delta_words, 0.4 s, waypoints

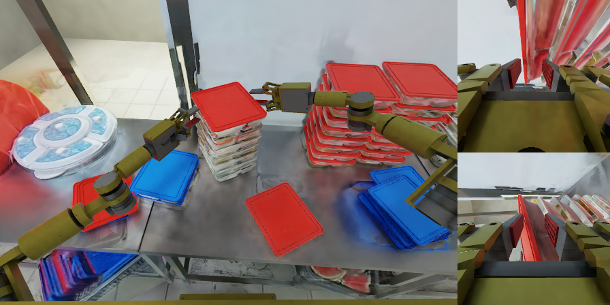R 100 481 691, -81 31 49, 26 95 -16, 34. L -117 488 592, 55 6 83, -2 100 -6, 36. Base. Head 0 49. Camera 810, 0 76 65, 100 0 0

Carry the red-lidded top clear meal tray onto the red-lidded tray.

R left 8 near 4 tipaway 0 close 10 L right 10 away 6 tipaway 0 close 11 B500500500 E500500
